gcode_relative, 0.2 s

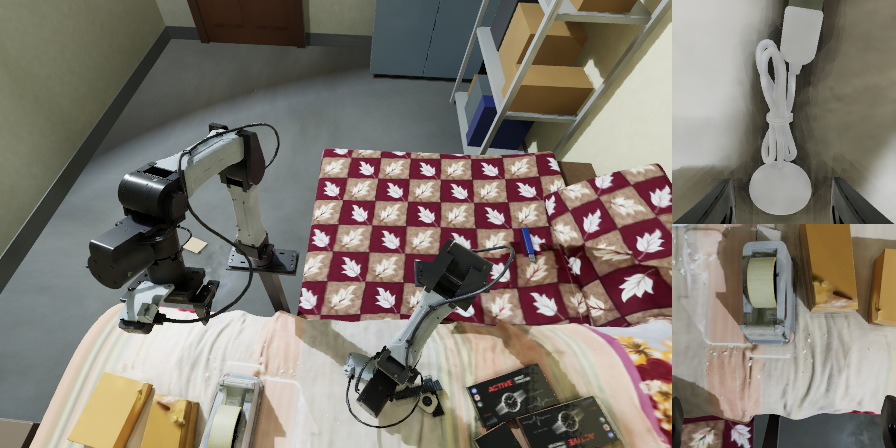R 277 -323 416, 47 1 -88, 1 -100 -1, 98. L 290 84 31, -2 -6 -100, -98 21 1, 47. Camera 448 -17 1025, -55 -5 -84, -9 100 0

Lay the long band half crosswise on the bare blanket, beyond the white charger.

T2 G91 G1 X0.7 Y0.4 Z6.0 A0.2 B-0.6 C0.4 S47.8
